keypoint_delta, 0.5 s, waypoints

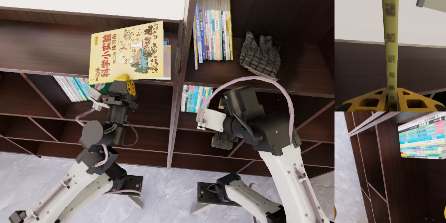R 178 568 295, -15 85 51, 19 -48 86, 94. L -113 446 374, 16 -38 91, -28 -90 -33, 5. Camera 950, 1 86 51, 100 -2 0

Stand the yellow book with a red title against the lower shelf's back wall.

R485515484537503513442484499 L492525492546438434544422441
